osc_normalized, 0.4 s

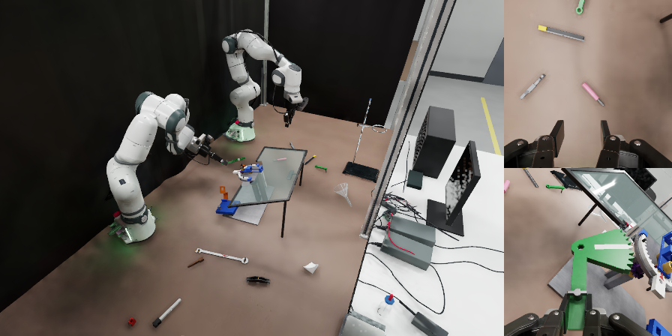R 147 28 136, 89 15 -43, 41 -67 62, 19. L 382 400 285, -4 2 -100, 3 -100 -2, 44. Camera 954 -1103 1122, -39 70 -60, 88 48 0

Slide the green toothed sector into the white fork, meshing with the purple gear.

[0.017, 0.002, -0.041, 0.383, 0.097, -0.220, 1.00, 0.000, 0.000, 0.000, 0.000, 0.000, 0.000, 0.01]
